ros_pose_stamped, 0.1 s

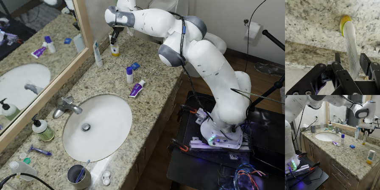R 727 -340 120, 34 3 -94, -9 100 -1, 40. Camera 213 603 1000, 19 -55 -81, -95 -32 0
pose: {position: {x: 0.7267, y: -0.3402, z: 0.1200}, orientation: {x: -0.046, y: 0.984, z: 0.005, w: 0.174}}
gripper: {position: 0.0401}

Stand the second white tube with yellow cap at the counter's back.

pose: {position: {x: 0.7227, y: -0.3387, z: 0.1211}, orientation: {x: -0.045, y: 0.984, z: 0.008, w: 0.170}}
gripper: {position: 0.0398}
